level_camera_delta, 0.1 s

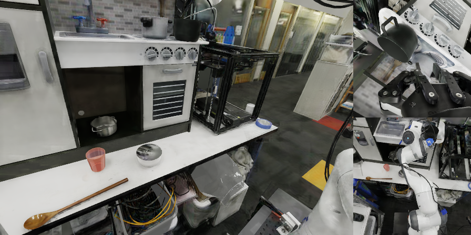R 20 -49 758, -30 64 71, -55 49 -68, 34. Camera 585, 4 48 88, 100 -8 0

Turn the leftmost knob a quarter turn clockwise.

R483531463532497477499
